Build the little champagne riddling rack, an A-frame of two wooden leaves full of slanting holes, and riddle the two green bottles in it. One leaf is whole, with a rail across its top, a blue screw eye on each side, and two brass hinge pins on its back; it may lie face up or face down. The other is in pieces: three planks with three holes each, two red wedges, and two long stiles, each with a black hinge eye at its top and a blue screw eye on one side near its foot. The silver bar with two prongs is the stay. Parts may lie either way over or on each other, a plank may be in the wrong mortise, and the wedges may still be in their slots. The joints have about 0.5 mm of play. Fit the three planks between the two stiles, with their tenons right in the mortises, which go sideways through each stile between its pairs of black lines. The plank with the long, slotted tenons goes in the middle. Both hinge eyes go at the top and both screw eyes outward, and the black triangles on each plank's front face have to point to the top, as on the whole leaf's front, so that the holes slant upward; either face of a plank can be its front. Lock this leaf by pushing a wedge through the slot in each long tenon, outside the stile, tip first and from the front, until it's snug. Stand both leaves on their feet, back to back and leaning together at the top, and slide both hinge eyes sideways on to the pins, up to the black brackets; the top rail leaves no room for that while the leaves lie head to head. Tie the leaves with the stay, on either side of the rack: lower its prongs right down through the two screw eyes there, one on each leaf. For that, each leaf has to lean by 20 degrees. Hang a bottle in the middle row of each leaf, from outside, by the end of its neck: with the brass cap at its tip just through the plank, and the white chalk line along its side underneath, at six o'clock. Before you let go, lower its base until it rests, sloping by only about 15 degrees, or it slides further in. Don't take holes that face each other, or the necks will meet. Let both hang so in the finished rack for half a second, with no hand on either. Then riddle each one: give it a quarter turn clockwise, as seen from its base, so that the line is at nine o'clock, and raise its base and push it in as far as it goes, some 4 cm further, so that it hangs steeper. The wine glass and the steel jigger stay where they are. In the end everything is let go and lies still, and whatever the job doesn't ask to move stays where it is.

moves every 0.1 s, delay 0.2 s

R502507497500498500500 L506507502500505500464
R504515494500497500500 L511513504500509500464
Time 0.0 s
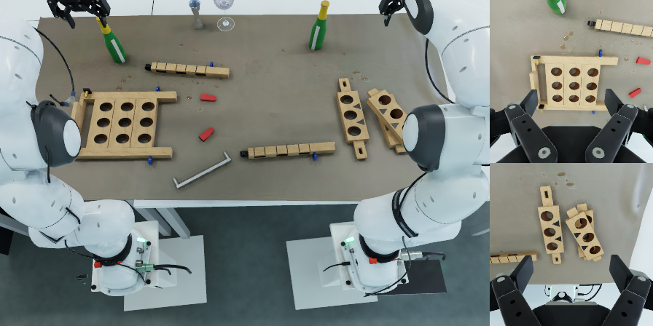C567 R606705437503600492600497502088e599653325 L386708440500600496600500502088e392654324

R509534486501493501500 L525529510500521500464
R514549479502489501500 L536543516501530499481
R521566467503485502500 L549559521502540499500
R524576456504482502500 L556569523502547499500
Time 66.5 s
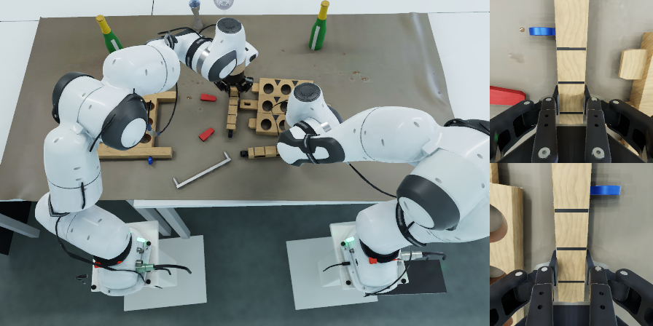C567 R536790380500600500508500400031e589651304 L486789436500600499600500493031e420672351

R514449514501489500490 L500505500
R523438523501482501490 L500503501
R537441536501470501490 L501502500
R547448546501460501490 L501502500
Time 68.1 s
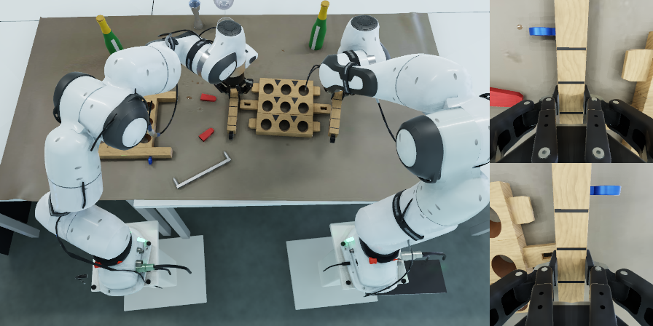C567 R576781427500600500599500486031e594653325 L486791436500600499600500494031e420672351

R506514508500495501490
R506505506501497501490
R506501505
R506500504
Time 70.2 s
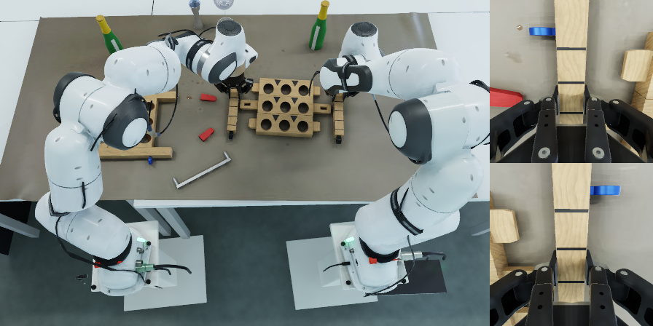C567 R578787430499600500600501492031e594656333 L486790436500600499600500494031e420672351

hold
R499501500
R499503500
R499505500
R499506500
R499507500
R499506500
R499505500
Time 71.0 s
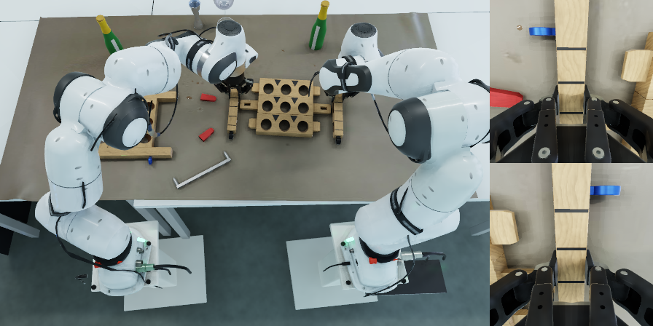C567 R578789430499600500600501493031e594656334 L486791436500600499600500494031e420672351

R499502499
hold
hold
hold
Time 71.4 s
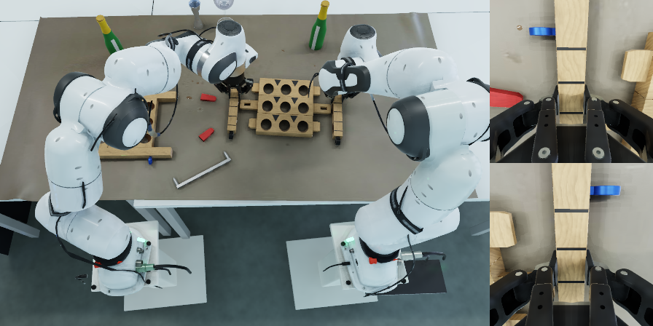C567 R578790430499600500600501493031e594656335 L486791436500600499600500494031e420672351

R500499499500499500519 L500500500500500500519
R500499499500499500519 L500500500500500500519
R500499499500499500519 L500500500500500500519
R500499499500500500514 L499500500500500500515
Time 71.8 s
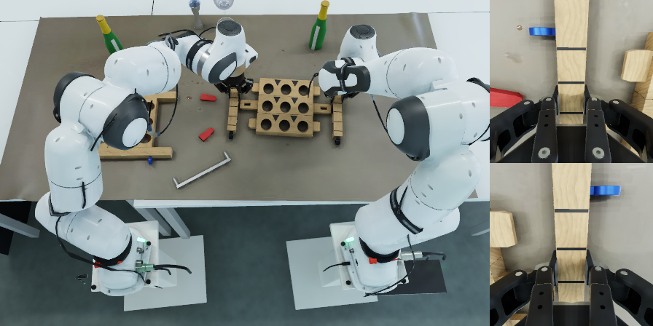C567 R578790430499600500600501493036e593656335 L486791436500600499600500494035e420672351

R501500499
L499501499
L499501499
L499501499
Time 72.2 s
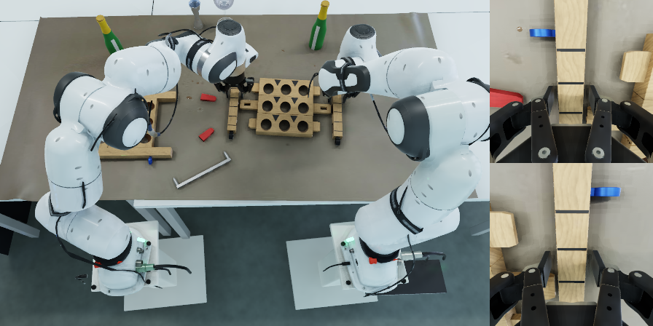C567 R578790430499600500600501493050e594656335 L487791436500600499600500494050e420672351

L499501499
L499501499
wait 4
R501498498 L499498499
R501496498 L499496499
R501490498 L499490499
R501484498 L499484499
R502479497499507501500 L498478498499493499500
R503475495499513502500 L496474496499487497500
R507477492498527505537 L493475493497473494537
R510481490497539507537 L491478488496462491537
R514488486495551510537 L486486484493450488537
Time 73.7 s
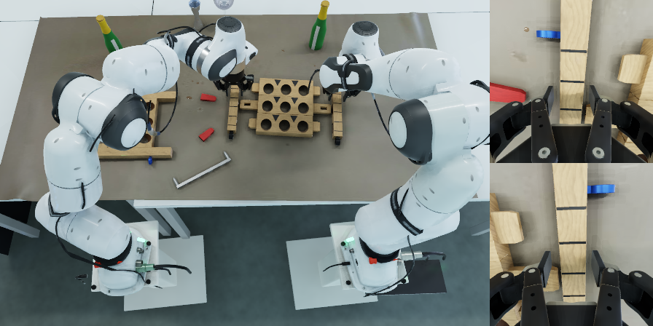C567 R577785430496600500598504483051e594655332 L487786437502600499600498505050e419671350

R516495482494559512525 L484492481492442486525
R517499480491563512512 L482496480491437486512
R516500479489565512500 L481498480489435486500
R515501480487563512500 L482499479487437487500
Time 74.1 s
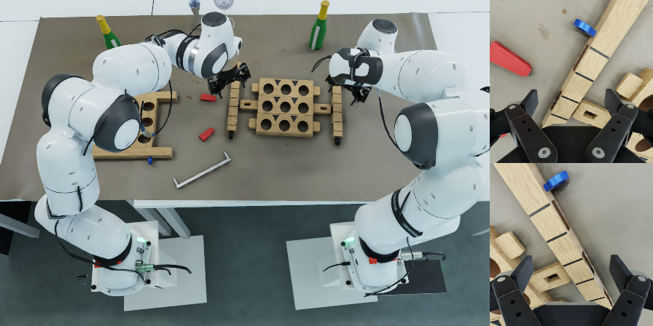C567 R580783427483599500573513433087e596654328 L484784434514599496582490557087e416668347

R513502481486560512500 L483499481486439487500
R510508484487550510500 L487504483488449489500
R507513486489541509500 L490510486489458491500
R503517490492527505500 L495514489493472494500
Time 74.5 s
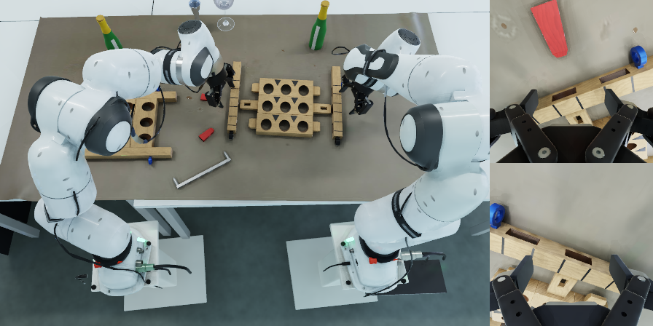C567 R584786422470595501518507402087e598653327 L480786430529596495533495594087e413665343

R501520494495518502500 L499516492496481496500
R500518498497510500500 L502511496498489497500
R499516501498506500500 L505508498499493497500
R498511503499504499500 L506505500500495497500
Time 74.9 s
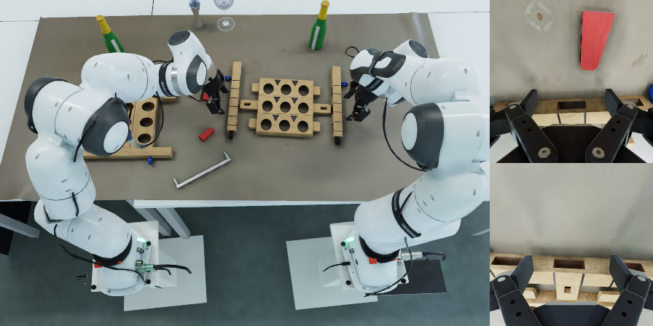C567 R584790419465594503496502400087e598653327 L478791428533594496511500599087e412664343

R498508504 L507502500501496497500
R498505503 L507501500501496498500
R497504503 L506500499501497498500
R498504503 L506500499500497498500
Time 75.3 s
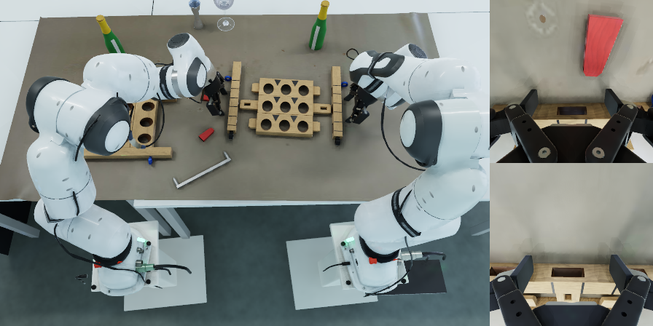C567 R585791419465594503494501400087e598654328 L478793428533594496510500600087e412665343

R498504503 L505500499500497498500
R498504502 L504500499500497498500
R498503502 L503500499
R499502501
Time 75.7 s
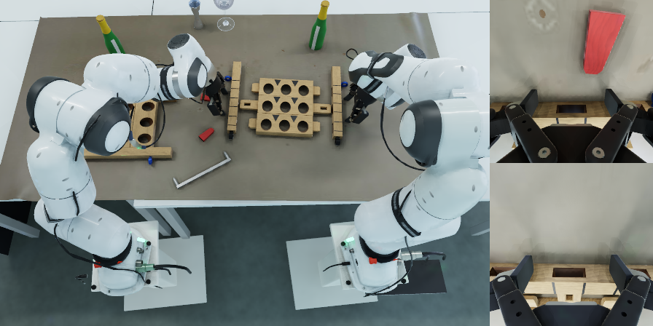C567 R584792420465594503493501400087e598654329 L479793428535594497508500600087e413665343

hold
hold
hold
hold
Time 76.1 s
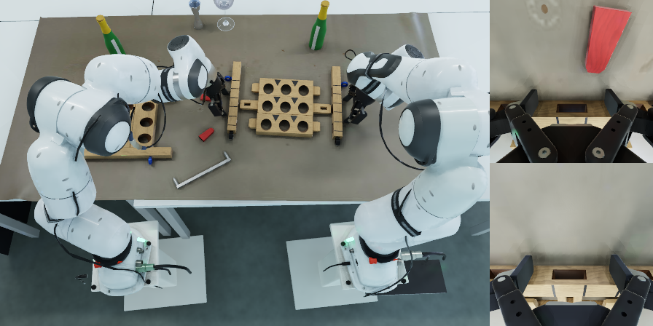C567 R584792420466594503493501400087e598654329 L480793428535594497507500600087e413665343

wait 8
R500500500 L500499500
R498500500 L502499500
R497500500 L503499500
R496500500 L505499500
R494500500 L506499500
R493500500 L507499500
R492500500 L507499501
R493501500 L506499502
R494501500 L506500502
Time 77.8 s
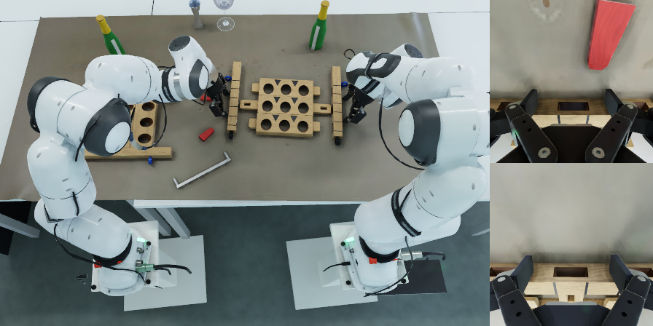C567 R583792420466594503493501400087e598654329 L481793427535594497507500600087e413665343

R494501500 L506500502
R494501501 L506500502
R493501501 L507501502
R493501501 L507501502
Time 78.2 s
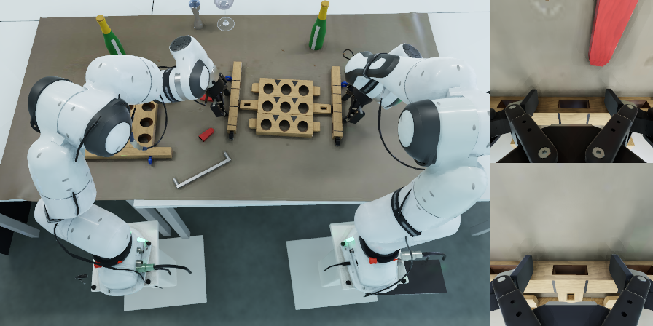C567 R582792420466594503493501400087e598654329 L482792427535594497507500600087e413665343

R493501501 L508501502
R493501501 L508501502
R493501501 L508502503
R493501501 L507502503
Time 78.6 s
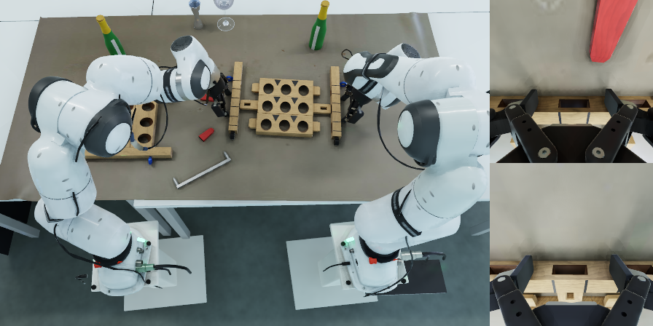C567 R581792420466594503493500400087e597654329 L483792426536593498507500600087e414665343

R494501501 L506503503
R495501501 L505503503
R495501501 L505503504
R496501501 L505503504
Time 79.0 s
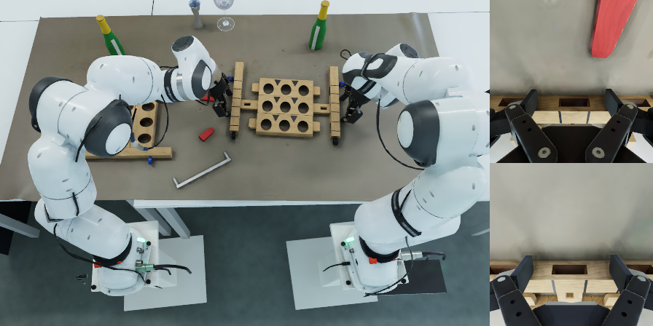C567 R580792420466594503493500400087e597654329 L483792426536593498507500600087e414665343

R496501501 L505503504
R498501501 L504503504
L502504503
L501503502
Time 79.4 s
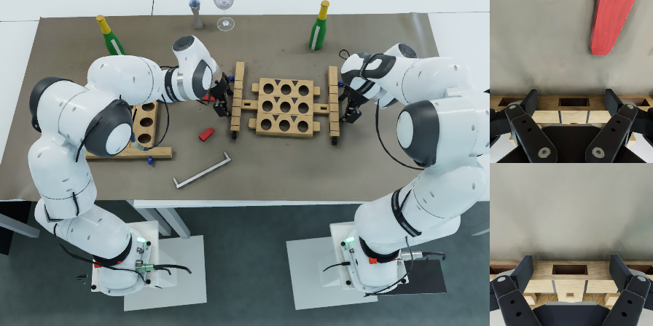C567 R579792420466594503493501400087e597654329 L484792427536593498506500600087e414665343

L499502501
hold
hold
hold
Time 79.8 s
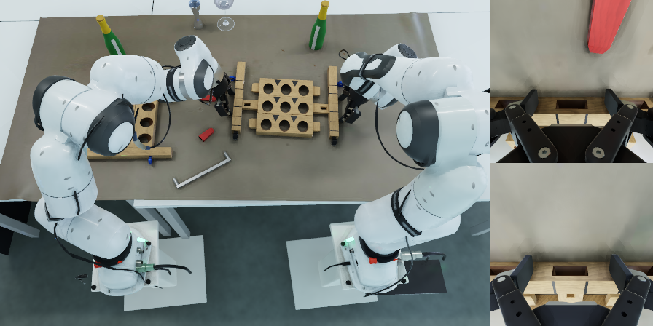C567 R579792420466594503493501400087e597654330 L485793427536593497507500600087e415666344

hold
hold
hold
hold
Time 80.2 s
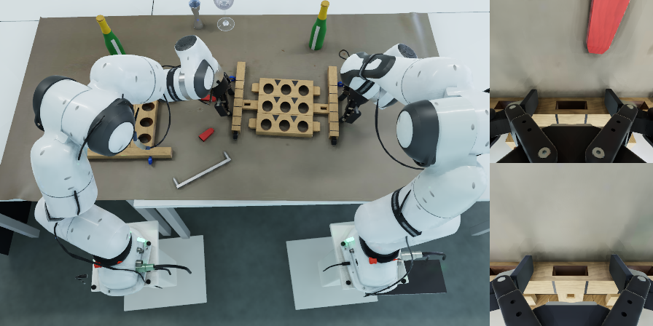C567 R579792420466594503493501400087e597654330 L485793427535594498507500600087e415666344

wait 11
R499500500 L500499499
R497500500 L502499499
R493500500 L505500499
R489500500 L509500498
R484500501 L515500498
R481500501 L520500498
R479501501 L524500498
R479501501498500500500 L527501499500502499500
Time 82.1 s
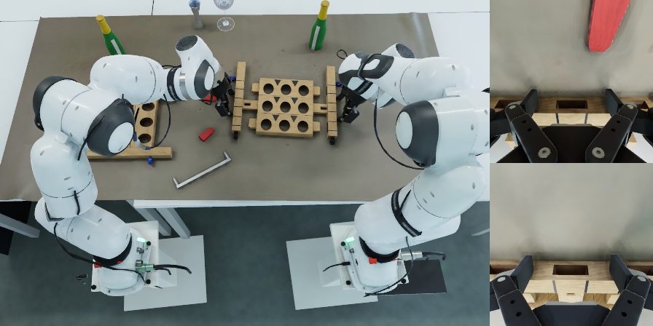C567 R576792421466594504494502400087e596654330 L486792427535594498506500600087e415666344

R480501501 L527502500
R482502501498500500500 L525504501500503499500
R484502500 L523505502
R485502500 L522507503
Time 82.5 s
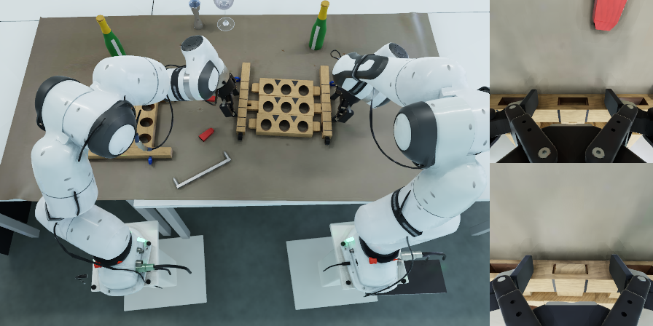C567 R571792421465594503496502400087e596654330 L490791426535594498508499600087e416666343

R484501500498502500500 L523507503499500500500
R482501500498504500500 L526507503499499499500
R479501500498505500500 L529507502499498499500
R480501500499505500500 L528508503499498499500
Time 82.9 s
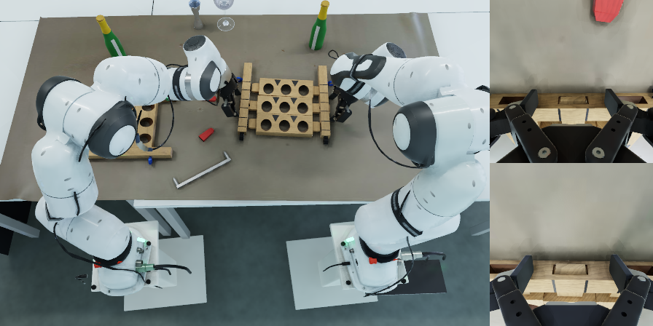C567 R570792421465594503496501400087e595655330 L492791426534594498507499600087e416666343

R483502500499503500500 L525509503
R485502500499501500500 L522509504500501499500
R485502499498499500500 L522509505500503499500
R484502499498498500500 L523509504500504499500
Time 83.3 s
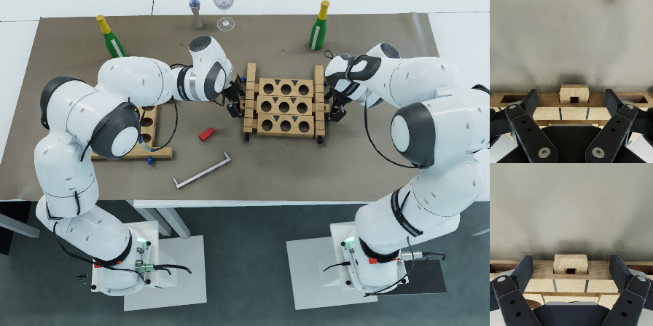C567 R566792421465594504494502400087e594655331 L495790425534594498506500600087e418667344

R483502500 L524509504500504499500
R483501499 L525509503500503499500
R484501499498501500500 L525509502
R485501499498503500500 L524509502499500499500
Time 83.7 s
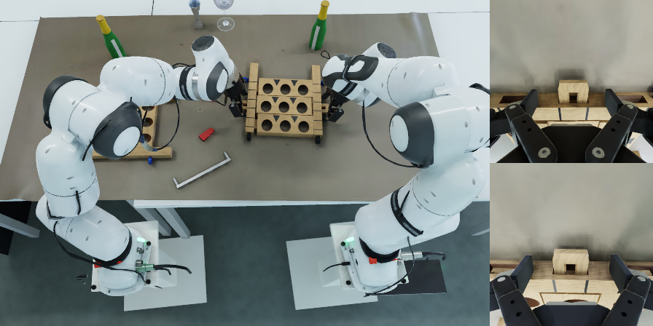C567 R564792422465594503496502400087e594655331 L498790425534594498508499600087e418667344

R485501499498503500500 L524508502
R484501499 L525508502
R485501499 L524508502
R485501499 L524508502
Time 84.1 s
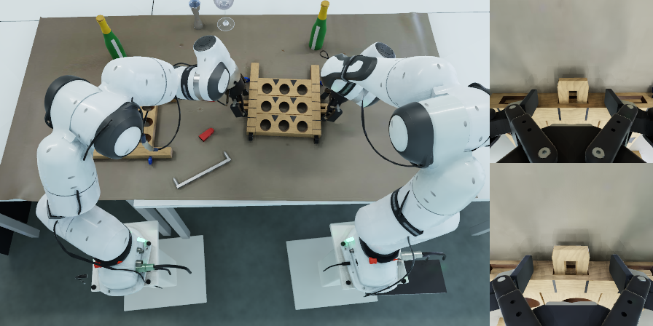C567 R563792422465594503494501400087e594655331 L498791425534594498506500600087e419667344

R485501499 L524508502
R485501499 L524508502
R485501499 L524508502
R485501499 L524508502
R485501499 L524508502
R485501499 L524508502
R487501499 L522508502
R489501499 L520507502
R495500499 L515506501
R500499499 L510505501
R505491498 L503502501
R511484498 L497498501
R507467496500500498500 L490490501
R502452491501499497500 L483481501
R485440484503496493460 L470474503499503495500
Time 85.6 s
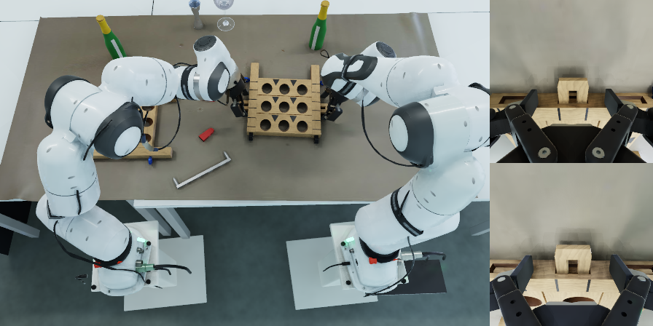C567 R564791423465594504494502400087e594654329 L498790426534594499506499600087e418667344

R470435477505495489460 L459471504498504492500
R449443470507492485461 L444475507497506487460
R436455464509490481477 L433481510497507483460
R429474461511488478492 L425488513497508480461
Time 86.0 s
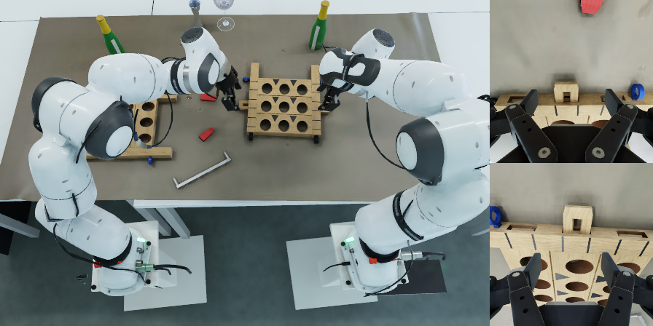C567 R554774422470595507500508400056e594652319 L487782429539592497508500600087e412664342

R428488462513486476500 L422493515497508478477
R428496467514486475500 L431495515498507479492
R427499472515486474500 L442496516498507480500
R424498479514486474500 L463496513499505483500
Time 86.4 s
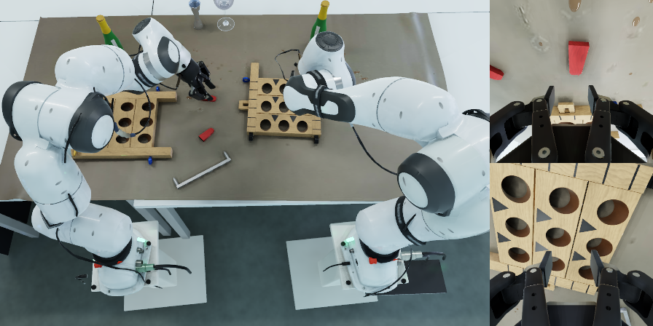C567 R528768410490598515519517403048e590651311 L460780434554583490515502599048e403662341

R420499483511486474500 L479497514500504486500
R417500487509487474500 L497499513501503490500
R415501491508488474500 L507501512501502492500
R412503493507488474500 L512502511501502494500
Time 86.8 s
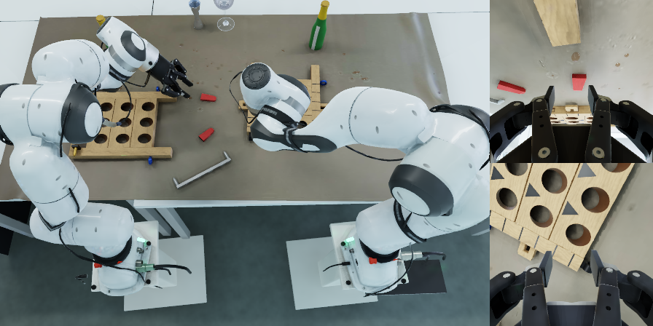C567 R504766398512595529542521412048e582654317 L446778435562577487518502598048e397662343

R411506495507489473500 L511502511501502494500
R412514497508490474500 L511501511501501494500
R413522498508492476500 L511501510501501495500
R424531502508495479500 L508503509501501496500
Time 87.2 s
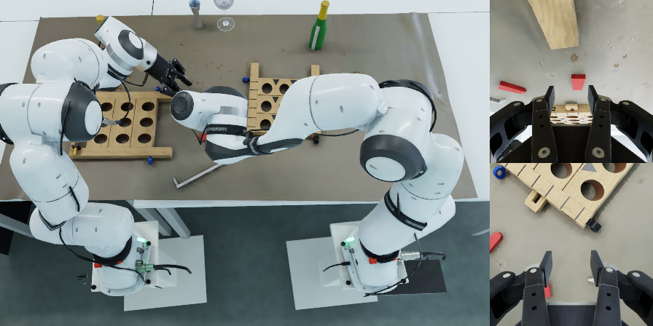C567 R478766390532587537562511422048e564666334 L447778435564576487519501598048e397662344

R434534505508497482500 L505503506
R452528510507498487500 L503502504
R465519514507499490500
R481504518507500494500 L500498499
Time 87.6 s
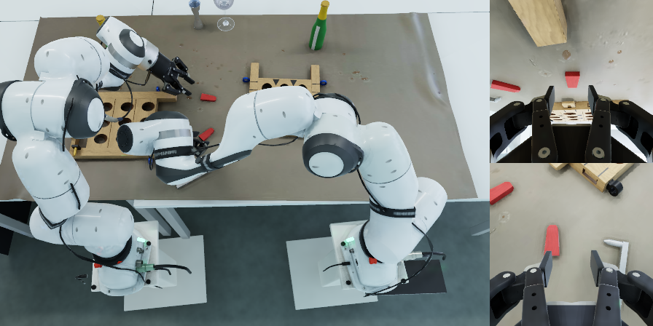C567 R457778383544579542569499428048e541686340 L449779438566574487520500598048e397664347

R491493520507501497500 L499497498
R497486520507501498500 L499498498
R501484520508501499500 L499498498
R502485518508501499500 L499498498
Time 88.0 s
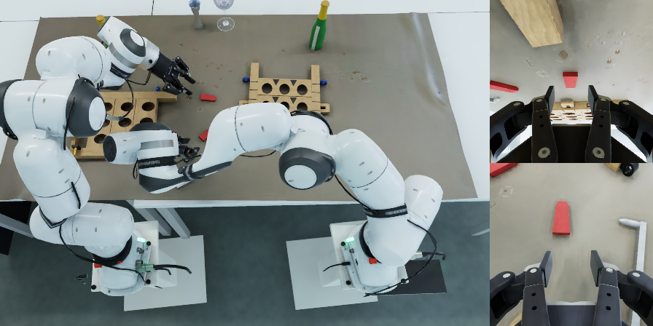C567 R452783383547578541569496428048e533698339 L450779438566573487520500598048e397664347

R502488516508500498500 L499498498
R502490513507500499500 L499498498
R501494508505500499500 L499498498
R500497503503501500500 L499498498
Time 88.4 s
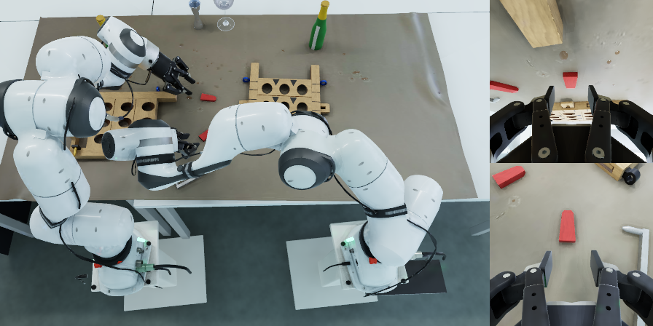C567 R452780387548576544569498428048e532698339 L449779438566574487520500598048e397664347

L499498497
L499499497
L499500497
L499501497
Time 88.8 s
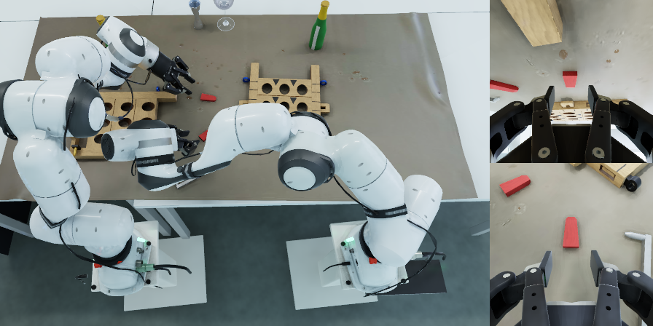C567 R452779388548574546569500428048e532698339 L449779438567573487520499598048e397664347

L500501498
hold
hold
hold
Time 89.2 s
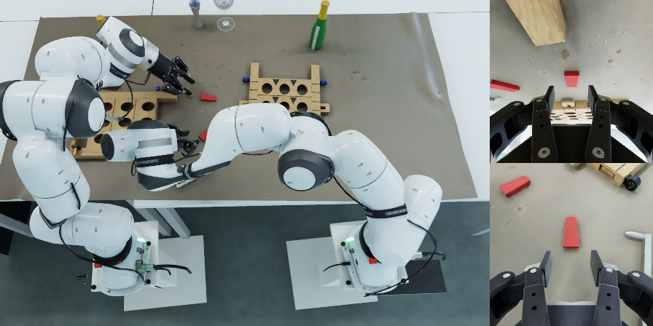C567 R452779388548574546569500427048e532698338 L449779438566573487520500598048e397664347

hold
R502503501 L502502501
R503505502 L504504500
R506509505500499500500 L507508500
R508512507 L511512500
R510516510 L514517501501501500500
R512519512 L516521502
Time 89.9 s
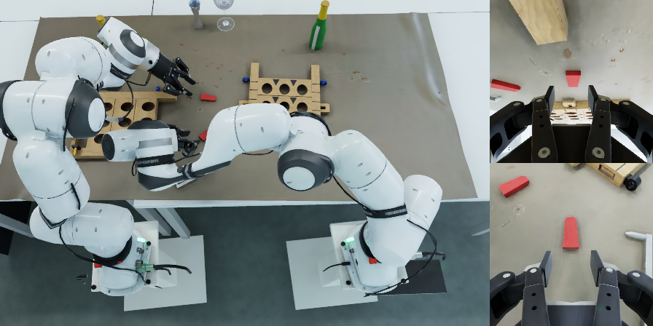C567 R453780388549574546568500427048e532698339 L450779437567573486520500598048e398664347

R512519512 L517523503
R513518511 L517525504
R511515509 L515524504
R510513508 L514522505
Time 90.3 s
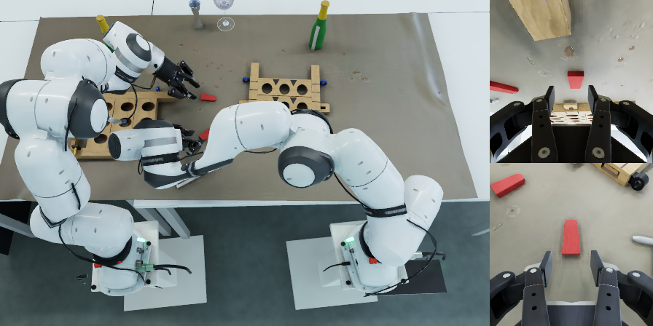C567 R456786392550574546568500427048e533698341 L454783435566573486521500598048e399665348

R508509506 L511518505
R506506505 L509515506
R505503503 L506511506
R504501502 L505509507
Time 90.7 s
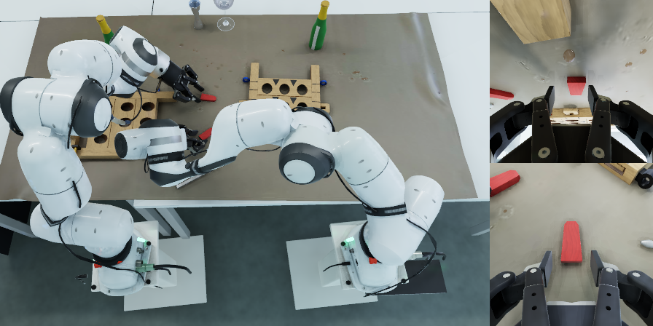C567 R458789394550574546568499427048e534699343 L457787434566573486521500598048e400666349

R503500501 L504508507
R503499501 L504508507
R503499502 L504508507
R504498501 L504508506
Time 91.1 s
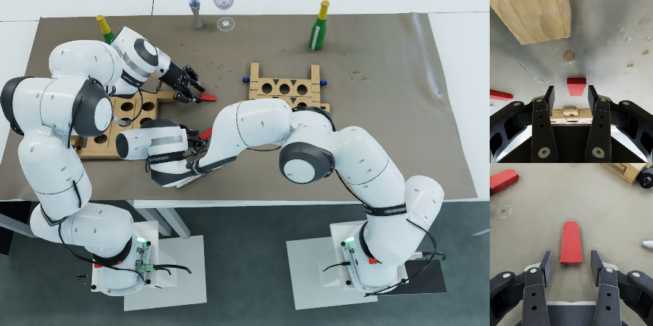C567 R458790394549574546568500427048e534698343 L457787435566574486521500598048e400666350

R504497500 L503506506
R503497499 L502502506
R501498498 L500500505
R500500498 L499498503
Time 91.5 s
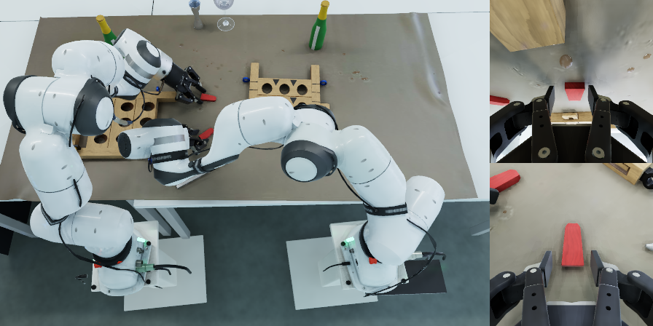C567 R459789395548574547569501428048e535697343 L458789435566574486521499598048e400667351

R499502498 L499498501
R499502499 L499498499
R499502500 L500499498
R498501500 L500499497
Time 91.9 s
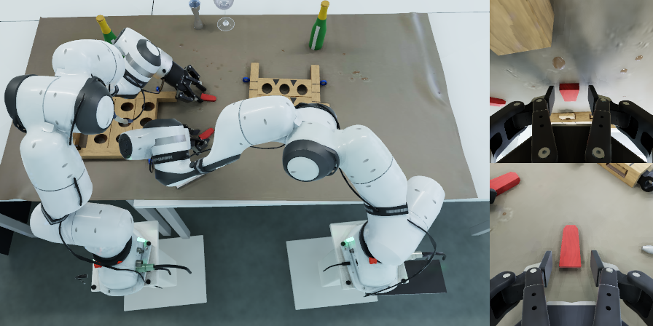C567 R459789394548574547570501428048e536696343 L458789437566574487521499598048e400668352

R498501500 L500499497
R498501500 L500499498
R498501500 L500499498
R498501500 L500499498
R498501500 L500499498
R499501500 L499499498
R499502500
R499502500
R499502500
R499502499
R499502499
hold
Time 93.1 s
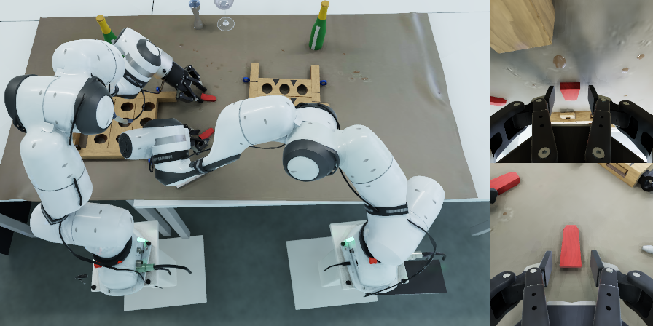C567 R459789394548574547569501428048e536696343 L459789436567573486521499598048e400668352

hold
hold
hold
hold
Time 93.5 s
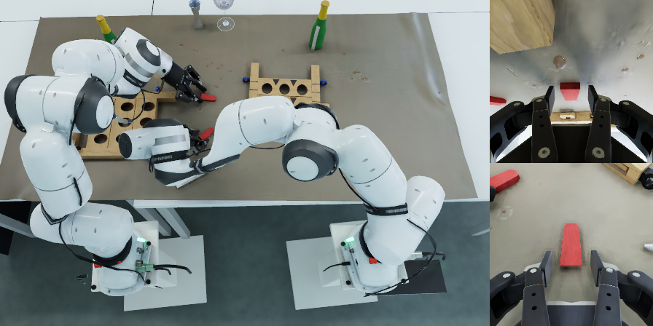C567 R458790394548575546569501428048e536696343 L458789436567573486521499598048e400668352

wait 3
R501500500
R501501500
L499500499500500501460
L499501499500500501460
R501501500500499499460 L499501499500500501460
R501501500500499499460 L500501500500500501468
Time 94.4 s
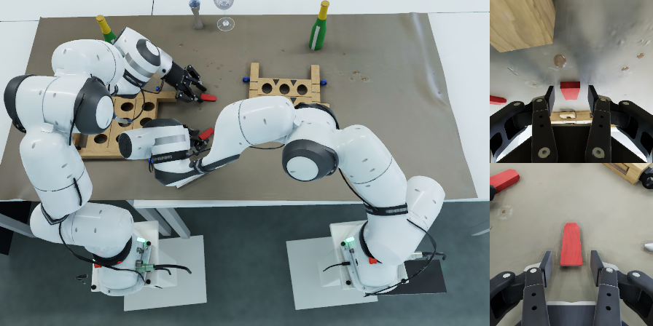C567 R458790394548575546569501428048e536696343 L458789436567573486521499598032e400667352

R501501500500499499460 L500501500500500501475
R500500500500499500468 L500501500500500501475
R500500500500499500475 L500501500500500501475
R500500500500499500475
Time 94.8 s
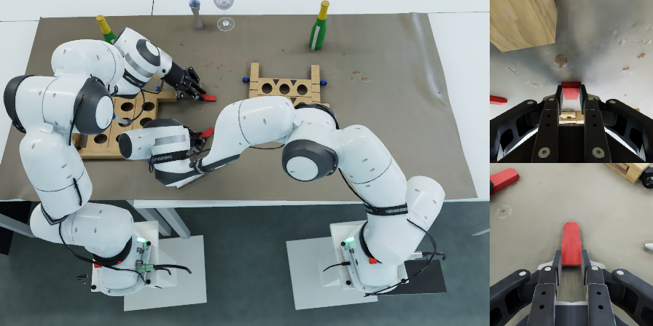C567 R458790394548575546569500428026e536696343 L458789436567573486521499598025e400667351

R500500500500499500475
hold
hold
hold
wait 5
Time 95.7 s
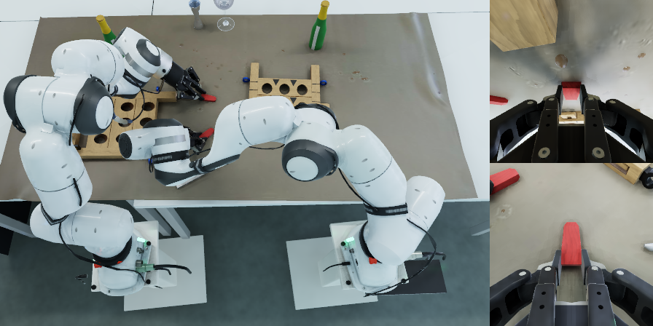C567 R459790394548575546570500428026e536696343 L458789436566574486521499598025e400667351

R500496500
R500491500
R508484502498499501490
R517476504495498501490
R538471509488496502490 L500497501
R557469511481494504490 L500493501
